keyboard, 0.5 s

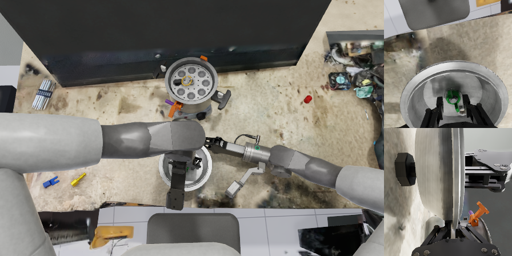R 16 783 244, -97 0 26, 0 -100 1, 5. L -21 792 171, 0 100 0, -99 1 15, 33. Camera 849, 0 94 34, 100 0 0

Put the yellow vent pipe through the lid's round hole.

R> x5 L> r26 x1
